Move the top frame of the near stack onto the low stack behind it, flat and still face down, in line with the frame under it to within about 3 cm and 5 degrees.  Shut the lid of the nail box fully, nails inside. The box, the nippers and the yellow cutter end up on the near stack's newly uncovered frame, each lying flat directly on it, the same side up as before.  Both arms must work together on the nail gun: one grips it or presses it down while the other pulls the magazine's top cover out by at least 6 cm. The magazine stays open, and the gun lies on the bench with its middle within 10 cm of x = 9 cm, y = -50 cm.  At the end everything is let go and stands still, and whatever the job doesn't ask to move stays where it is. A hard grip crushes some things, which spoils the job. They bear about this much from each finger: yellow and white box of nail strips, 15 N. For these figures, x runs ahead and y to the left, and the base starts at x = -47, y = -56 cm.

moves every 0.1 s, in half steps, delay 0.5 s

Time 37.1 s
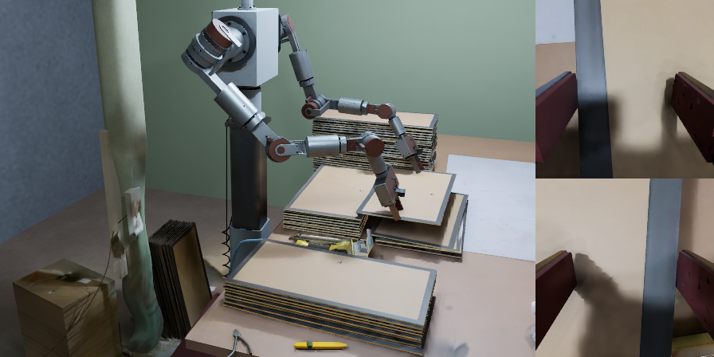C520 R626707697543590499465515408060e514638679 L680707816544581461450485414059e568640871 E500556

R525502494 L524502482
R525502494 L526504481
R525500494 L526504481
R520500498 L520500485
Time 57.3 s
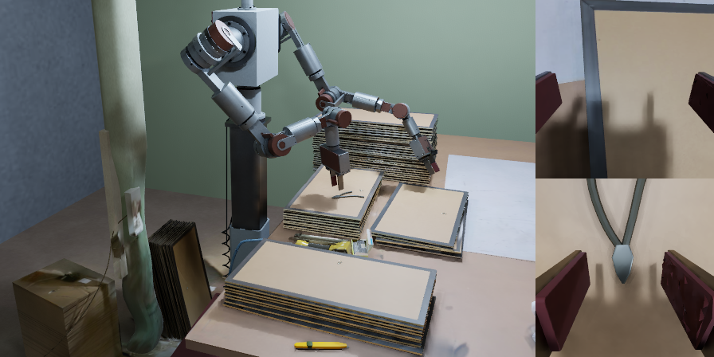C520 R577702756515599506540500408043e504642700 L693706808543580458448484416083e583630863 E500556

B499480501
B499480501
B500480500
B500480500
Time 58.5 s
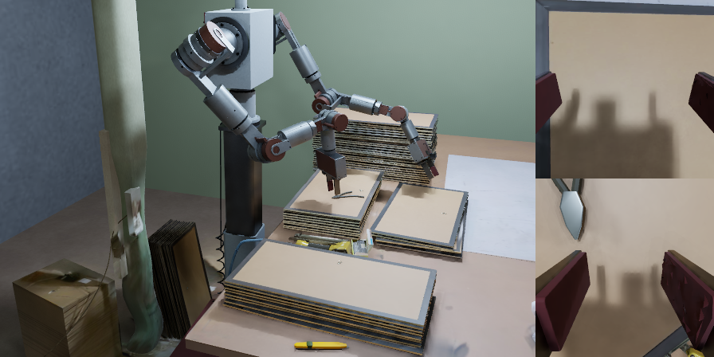C520 R572702742515599506540500408043e499642686 L687706794543580458448484416083e577630850 E500556

B499480500
B500480500
B500480500
B500480500
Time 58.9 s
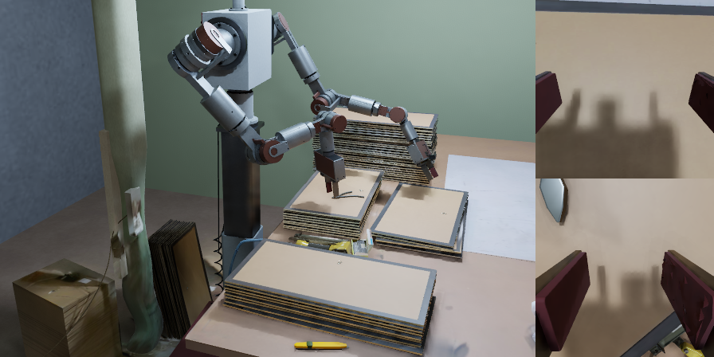C520 R570702738515599506540500408043e497642681 L685706790543580458448484416083e575630845 E500556

B499480501
B499480501
B499480501
B499480500
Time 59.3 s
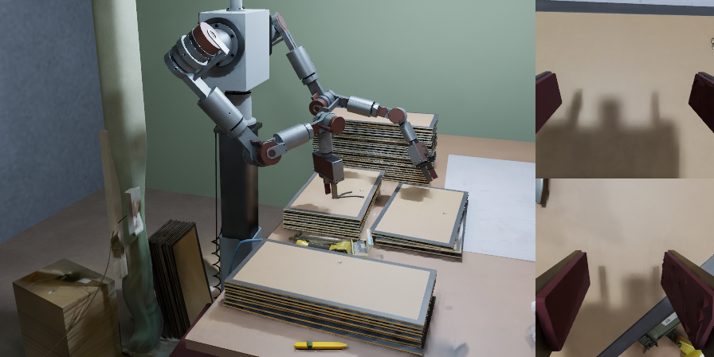C520 R568702733515599506540500408043e495642677 L683706785543580458448484416083e573630841 E500556

B499480500
B499480500
B499480500
B499480501
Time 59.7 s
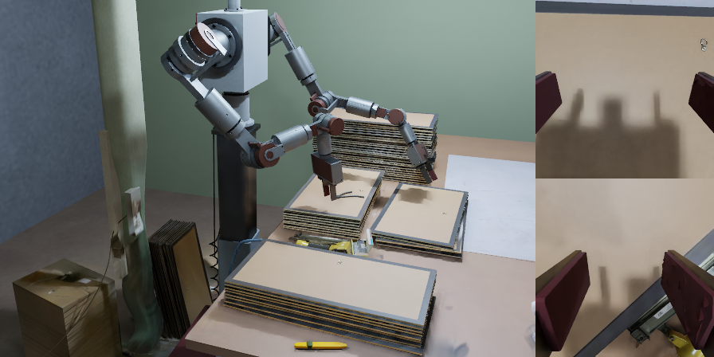C520 R566702729515599506540500408043e493642672 L682706781543580458448484416083e572630836 E500556

B500480501
B500480500
B500480500
B499480500
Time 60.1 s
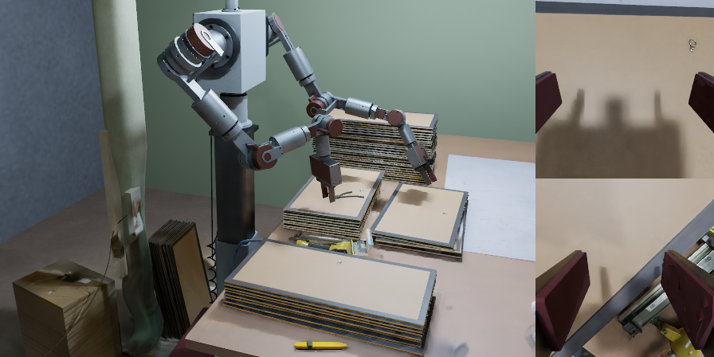C520 R564702724515599506540500408043e491642667 L680706776543580458448484416083e570630831 E500556

B499480501
B499480501
B499480501
B500485500
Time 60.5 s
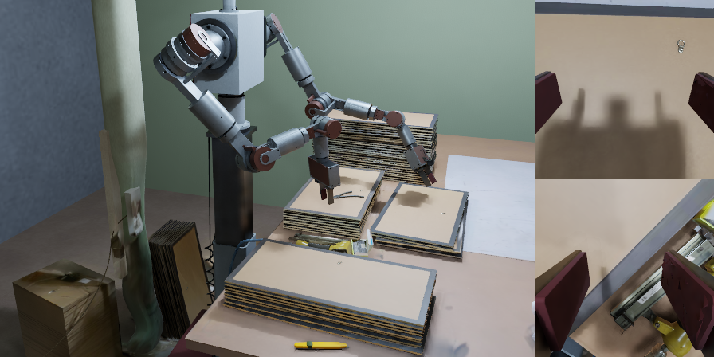C520 R563702719515599506540500408043e490642663 L678706772543580459448484416083e568630827 E500556

B500490500
hold
hold
hold
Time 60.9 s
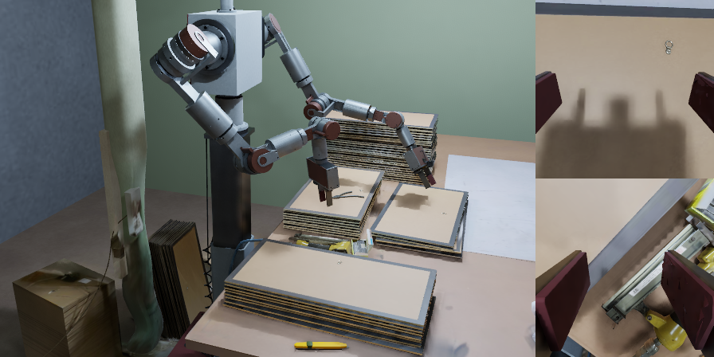C520 R561702715515599506540500408043e488642658 L676706767543580459448484416083e566630822 E500556

hold
hold
R501502489503502501500e498504492
R501508458506506505500e490510474
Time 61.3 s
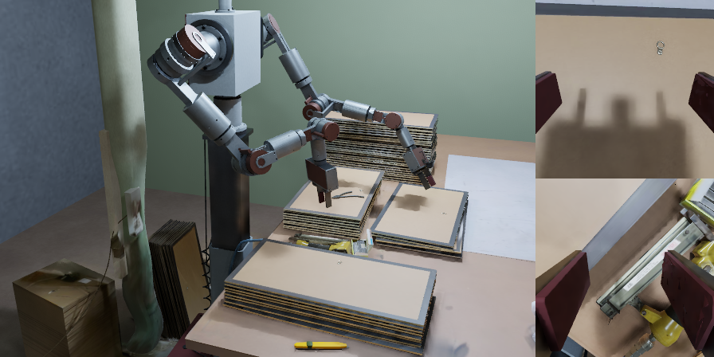C520 R560702712515599506540500408043e487642655 L675706765543580459448484416083e565630820 E500556

R502518411509512510500e480518450
R500524366512516511500e467526427
R499522322514522510500e456528407
R493516282515526508500e443526390
R484504252513528502500e433520378
R472488228508528498500e423512373
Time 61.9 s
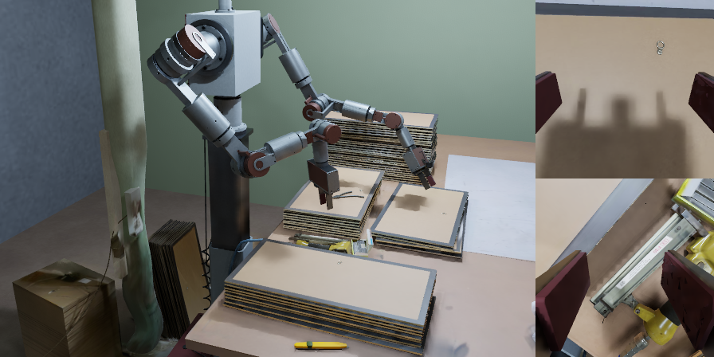C520 R561703706514599509537503407043e485643651 L675706765543580459448484416083e565630820 E500556

R462470215502526493500e419500374
R450450218498524488500e416490379
R441434236493520485500e417480388
R438424268487516485500e425474400
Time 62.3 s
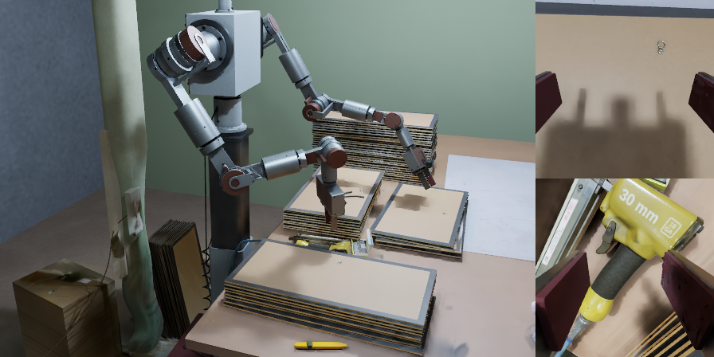C520 R560706667510598518522515404043e476648631 L675706765543580459448484416083e565630820 E500556

R441422311486512488500e437472417
R453434362489508491500e452476440
R471460419494504494500e470484465
R488484468e486494488
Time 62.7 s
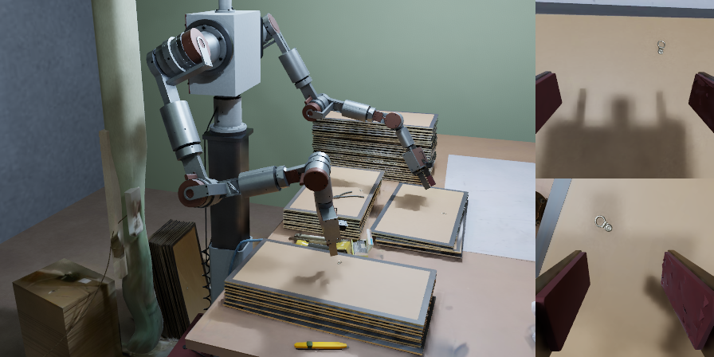C520 R552697609520596517507516402043e460648606 L675706765543580459448484416083e565630820 E500556

R496498495
hold
hold
hold
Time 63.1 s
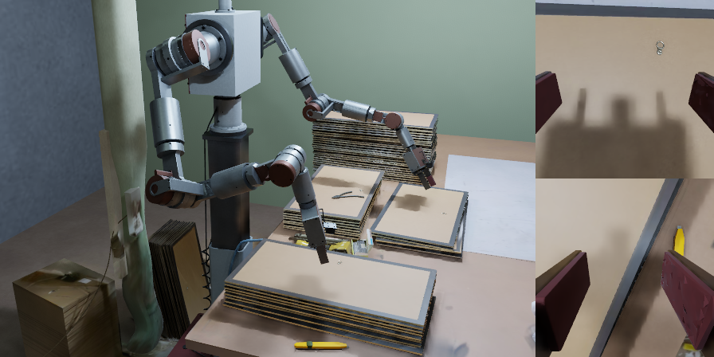C520 R541683573529595507499508400043e448643590 L675706765543580459448484416083e565630820 E500556

R502510493e498500501
R504536480499500498500e491504505
R505568463499502496500e482506510
R499598450498504494500e474508512
R488614441496504495500e471508515
R473620441493504498500e471508515
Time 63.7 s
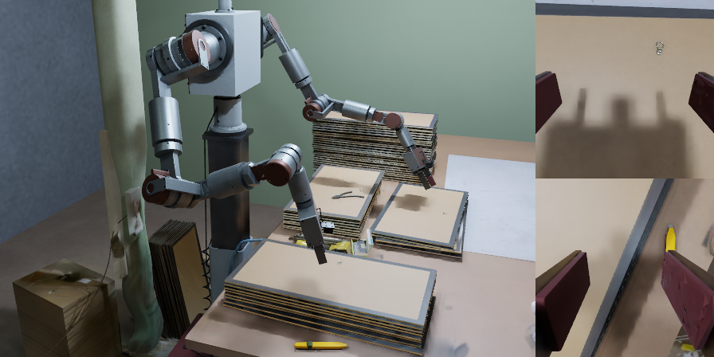C520 R540682571530595507499507400043e446642589 L675706764543580459448484416083e565630819 E500556

R464612446491506499500e473506513
R463592457494504500500e478504511
R473558475e489502505
R491522490e496500501
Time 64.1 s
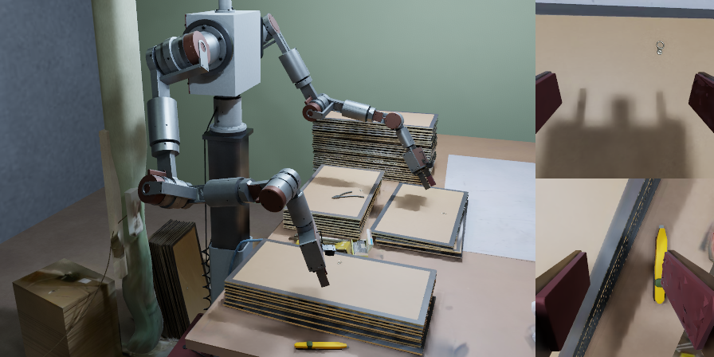C520 R541698562533594505499506400043e443643591 L675706765543580459448484416083e565630820 E500556

R497504499
hold
hold
hold
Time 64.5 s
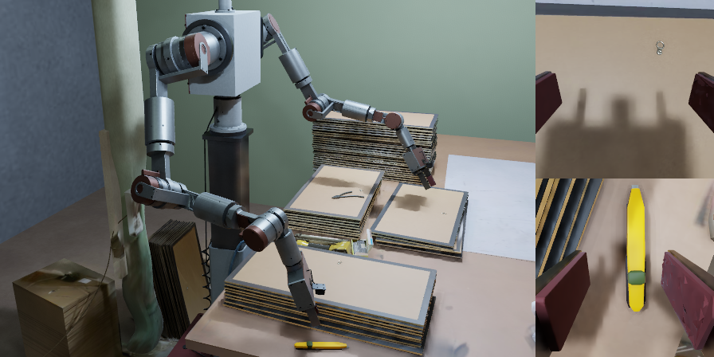C520 R534719552534594500497501400043e438645593 L675706765543580459448484416083e565630819 E500556

R503512497
R505524494
R505528494
R507526496498498501500
R507526496
R507526496
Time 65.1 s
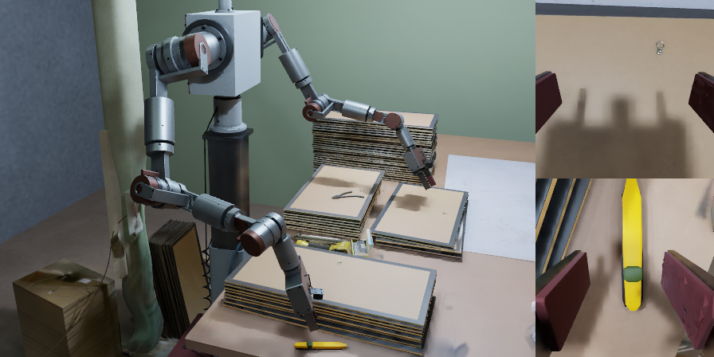C520 R534721551534594499496501400043e438645594 L675706765543580459448484416083e565630819 E500556

R505520496
R505520496
R505524496
R506518498
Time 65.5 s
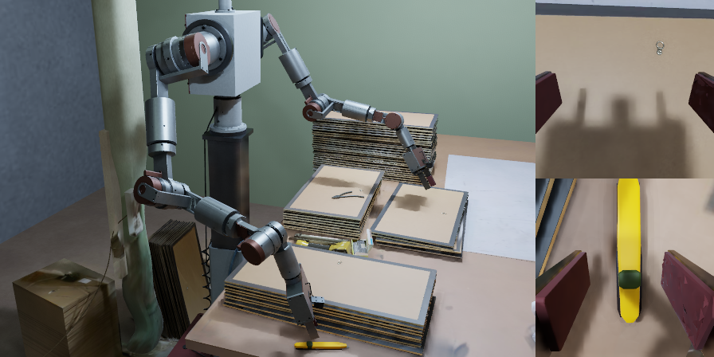C520 R534727550534594499497500400043e440645594 L675706765543580459448484416083e565630819 E500556

R504516501
R504520501
R503514501500500500460
R502502499500500500460
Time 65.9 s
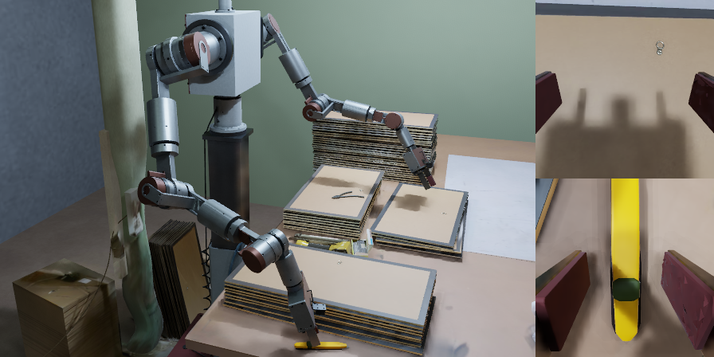C520 R535732549534594499497500400043e442645594 L675706765543580459448484416083e565630819 E500556

R502500499500500500475
R502500499500500500477
R500500500500500500477
R500500500500500500477
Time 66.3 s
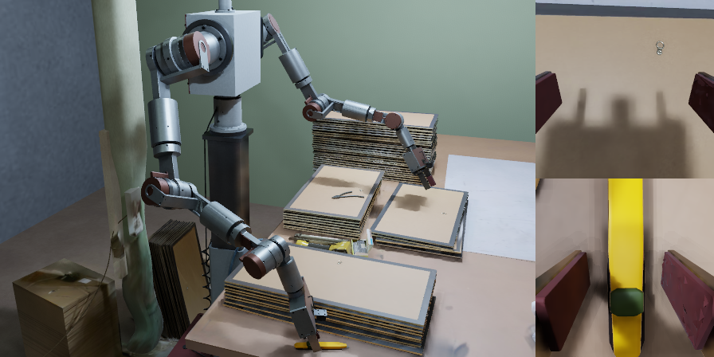C520 R536736549534594499497500400034e444645595 L675706765543580459448484416083e565630819 E500556

hold
hold
R500488500
R500476500
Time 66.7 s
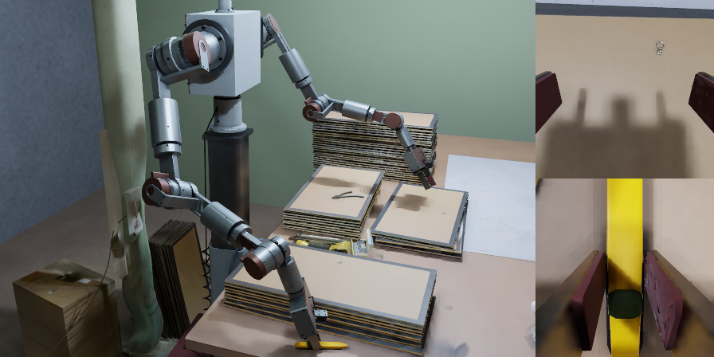C520 R536736549534594499497500400023e445645595 L675706765543580459448484416083e565630819 E500556

R500472500
R499472498
R499472498
R500474500
R498474501
R498472501
R500472500
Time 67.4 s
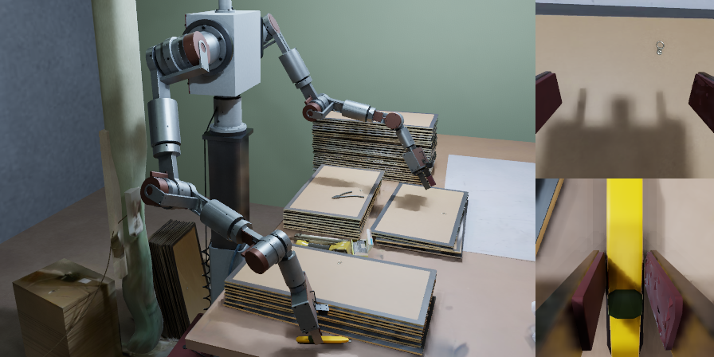C520 R537731550534594499498500400023e444645594 L675706765543580459448484416083e565630819 E500556

R499472498
R499472498
R500474500
R500486500
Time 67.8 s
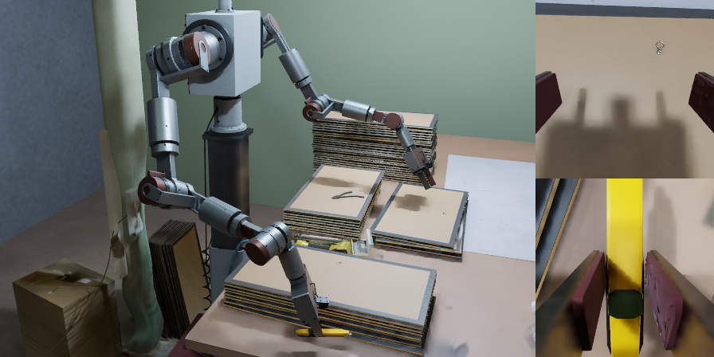C520 R537725550534594499498500400023e442645593 L675706765543580459448484416083e565630819 E500556

hold
hold
hold
R506492506e504500499
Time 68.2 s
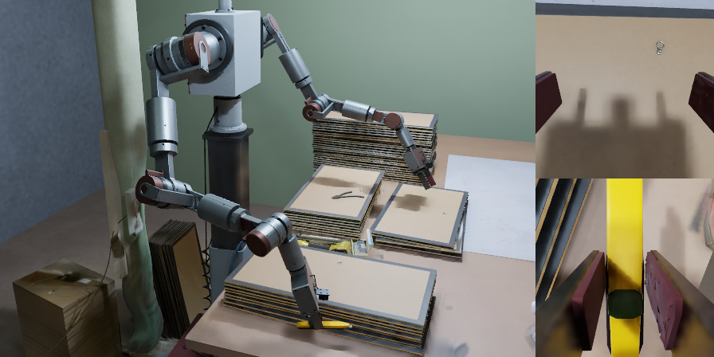C520 R537719550534594499498500400023e441644592 L675706765543580459448484416083e565630819 E500556

R527466527506498498490e516500499
R550432553510494497490e533498498
R564400576512494498490e547496498
R565376593513492500490e558494499
R556362600511490501490e565492499
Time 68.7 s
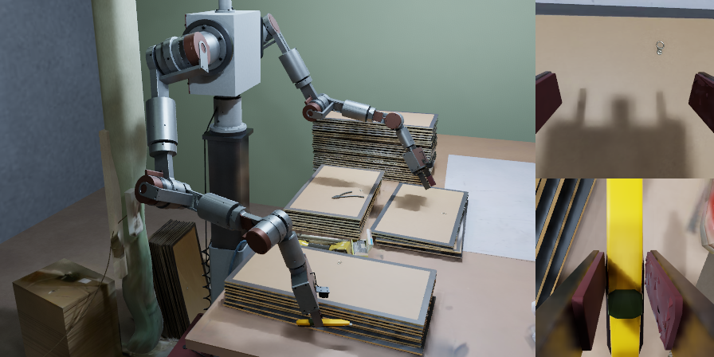C520 R537718550534594499497500400023e442644592 L675706765543580459448484416083e565630819 E500556

R541356603509490501490e566488498
R523358600506490505490e568486497
R505368591502492506490e568484497
R492386576498494507490e560484498
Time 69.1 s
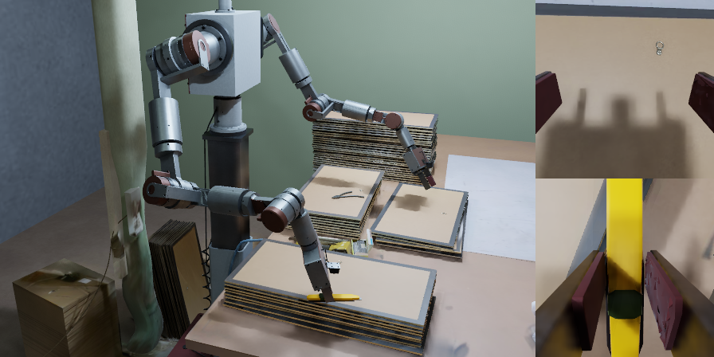C520 R546702562534594507500508400023e448643592 L675706764543580459448484416083e565630819 E500556

R483408560495494506490e550484499
R483432541497496503490e537488499
R489462524e523492499
R497486509e508496500
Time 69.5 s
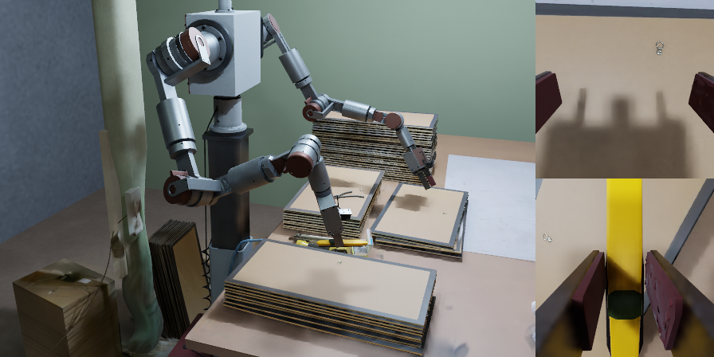C520 R553672583530594515506514401023e461641591 L675706765543580459448484416083e565630819 E500556

hold
hold
hold
hold
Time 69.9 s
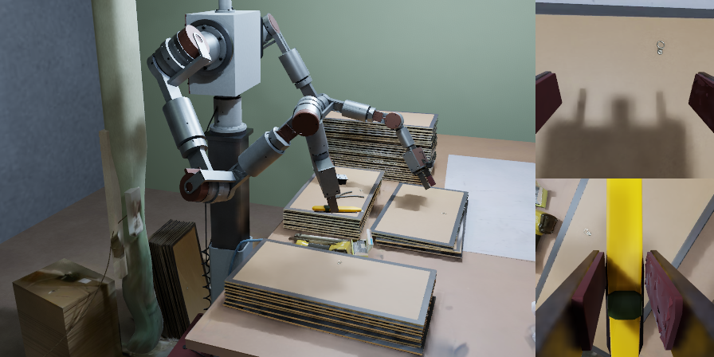C520 R550655594526595514508512401023e471638591 L675706765543580459448484416083e565630820 E500556

R506508513501498502490e506502505
R523530545501496504490e512508524
R540560594504492505490e520518550
R551586643506488506490e526526576
R555602688507484508490e530526595
R548612728505478509490e533524611
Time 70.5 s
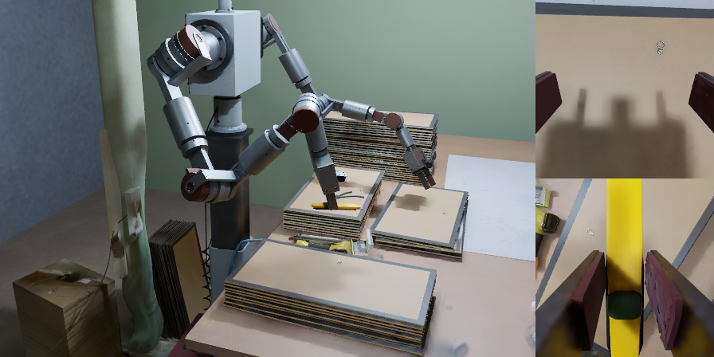C520 R550655596526596514509512401023e472638592 L675706765543580459448484416083e565630820 E500556

R535612757500474506490e531520625
R515604776496472501490e527514632
R497590784496470495490e519506634
R479574779495468491490e514498632
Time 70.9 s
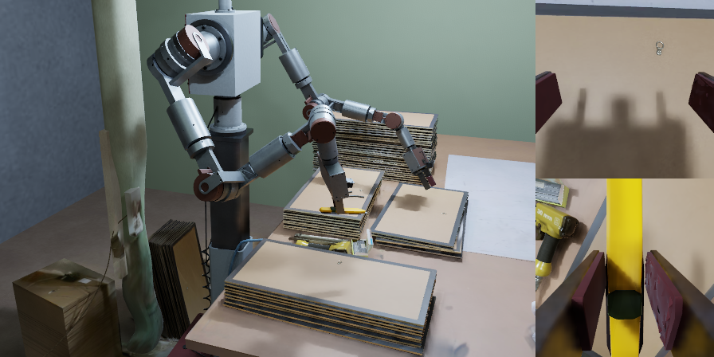C520 R559668619521596518514515402023e476642604 L675706764543580459448484416083e565630819 E500556

R465556763494468487490e510490627
R458536735492468482490e505484616
R458520702494470481490e502482600
R463510663497476482490e500482580
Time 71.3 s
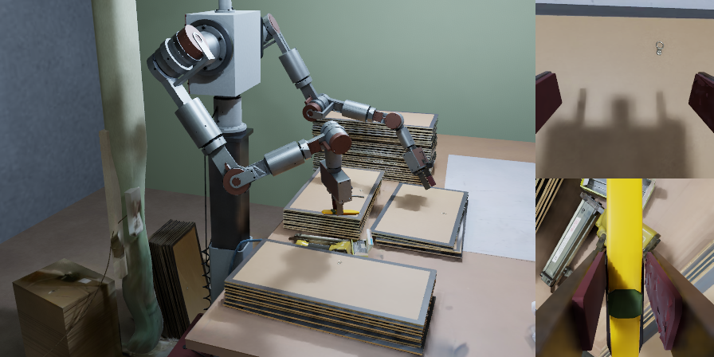C520 R565692673515597521531515406023e482645629 L675706764543580459448484416083e565630819 E500556

R472502618497482484490e497484558
R482498569499488490490e498490534
R494498527e500496513
R499502504
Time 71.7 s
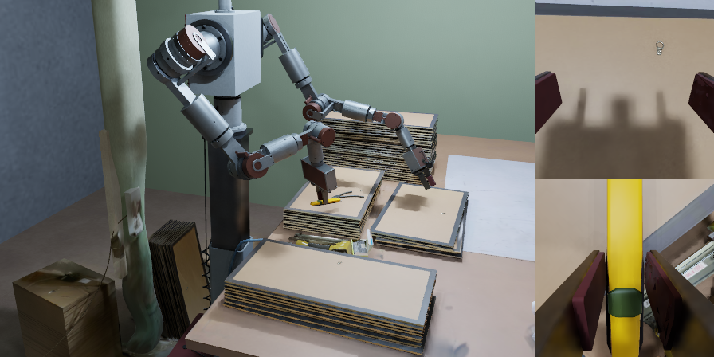C520 R558703725520596519553506415023e484644653 L675706764543580459448484416083e565630819 E500556

hold
hold
hold
R500510500
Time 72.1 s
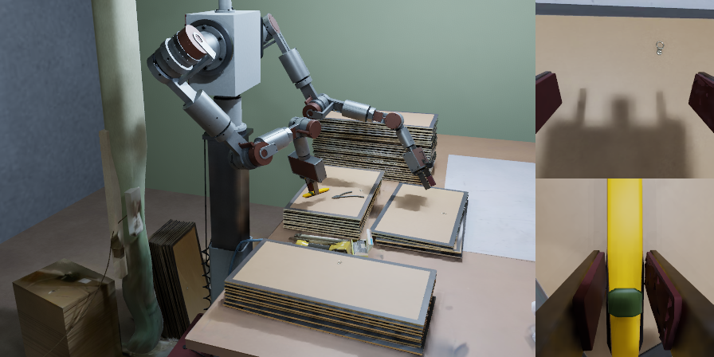C520 R553704746527594521563500422023e484641665 L675706764543580459448484416083e565630819 E500556

R500520500
R500522500
R498524501
R498524501
R500522500
R500514500e487502511
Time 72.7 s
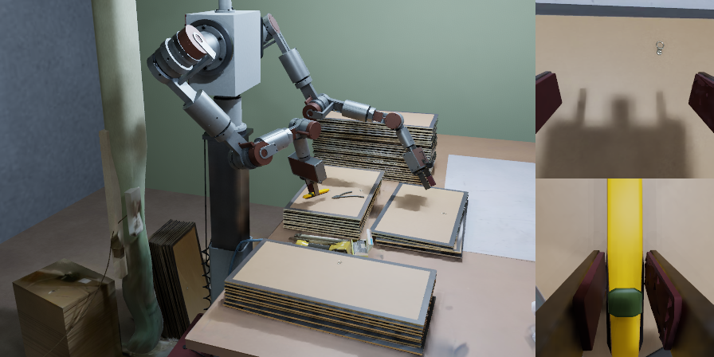C520 R553705746527594521563499422023e484641665 L675706764543580459448484416083e565630819 E500556

R499506498e487502511
hold
R500500500500500500524
R500500500500500500524
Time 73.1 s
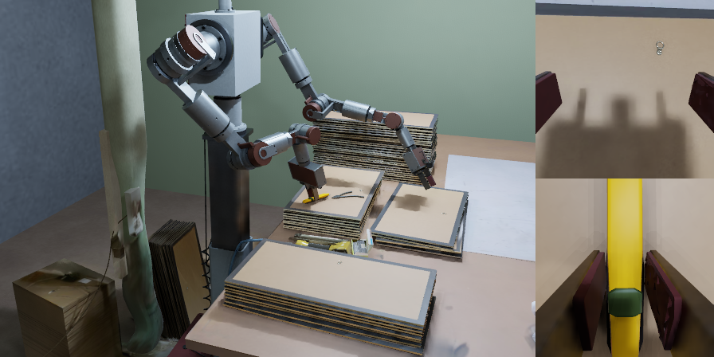C520 R553710746527594521562500422023e483641665 L675706764543580459448484416083e565630819 E500556

R500500500500500500515
hold
hold
hold
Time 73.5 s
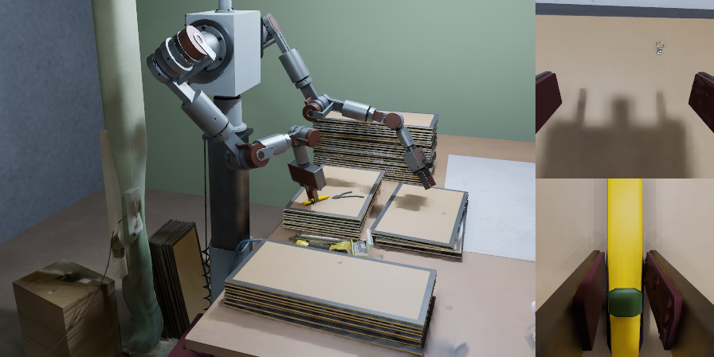C520 R553712746527594521562499422027e481642666 L675706764543580459448484416083e565630819 E500556

R498488501
R500476500
R500472500
R500472500
R500472500
R502470499
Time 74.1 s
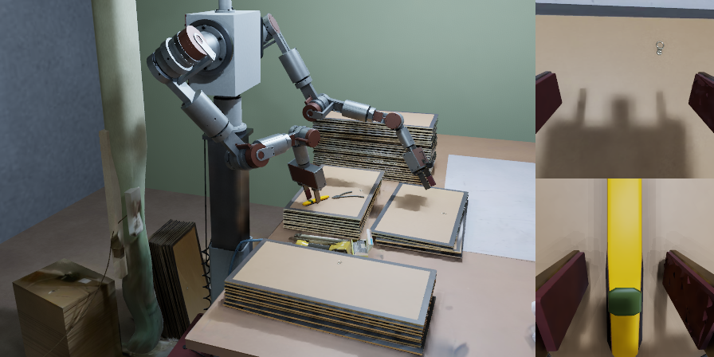C520 R553711746527594521562499422046e481642666 L675706764543580459448484416083e565630819 E500556

R502474499
R500488500
hold
hold
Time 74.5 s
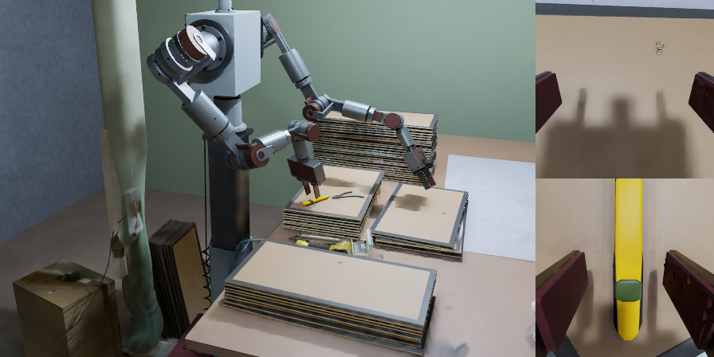C520 R552706746526594521563500422046e481641666 L675706764543580459448484416083e565630819 E500556

hold
R508496470499514511500e508498498
R517484407499546532500e520492490
R516470365499566544500e530488482
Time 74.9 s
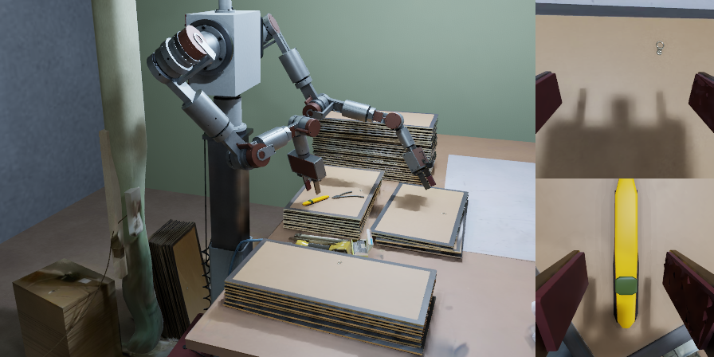C520 R552702746526594521563500422046e482641666 L675706764543580459448484416083e565630819 E500556

R508472391499552538500e526490483
R502486453499522517500e513494494
R501498491
hold
hold
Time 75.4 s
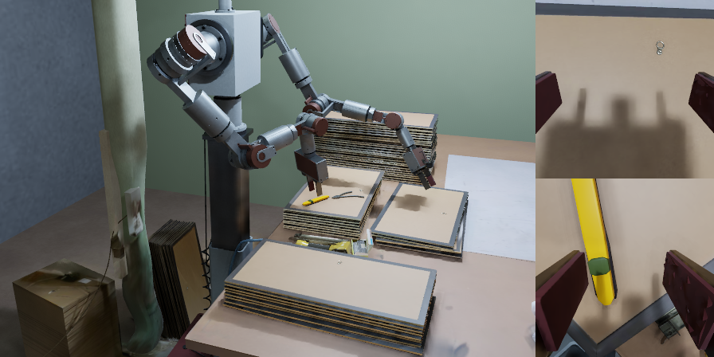C520 R554700734516598516543508410046e484640665 L675706765543580459448484416083e565630819 E500556

hold
hold
R500516473500508506500e499504490
R495556405501532525500e495512464
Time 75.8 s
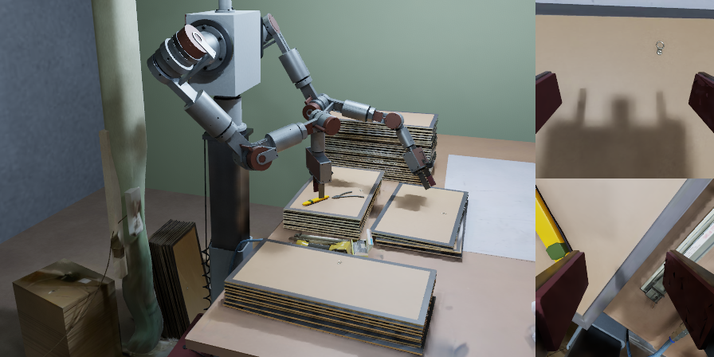C520 R555697723506599513526511404046e488639663 L675706765543580459448484416083e565630819 E500556

R484594333503558543500e492520435
R465606301503570549500e488524420
R457588321504564545500e486520423
R464554383505542530500e490512447
R484522455502518512500e495504478
R497506490
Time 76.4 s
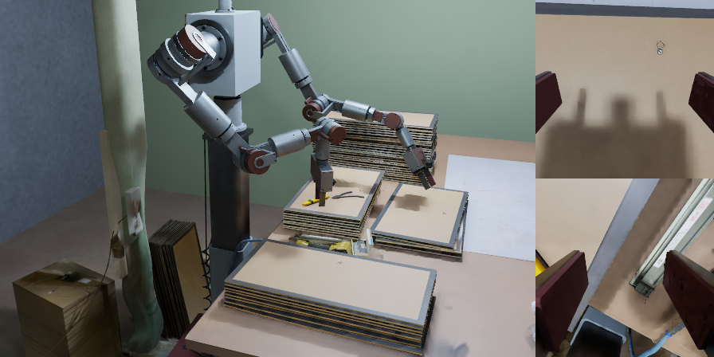C520 R554704710497599514509514401046e487640659 L675706765543580459448484416083e565630820 E500556

hold
hold
hold
L496500493e499500498
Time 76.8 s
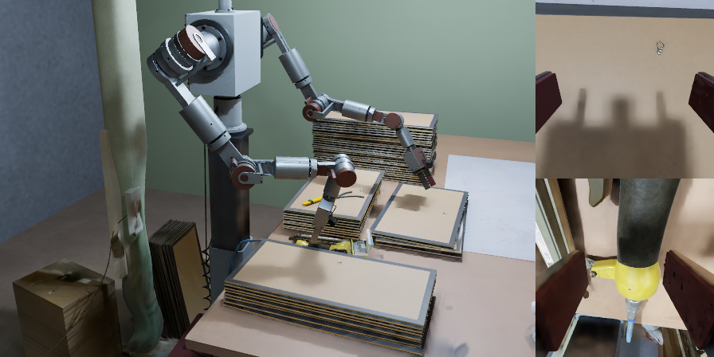C520 R547719680477595521467513406046e485643646 L675706765543580459448484416083e565630819 E500556

L481498472497502505500e498502494
L460496446495504512500e496504487
L439492420495504518500e493504479
L418490400496504522500e489508472
L397484385497506524500e485510467
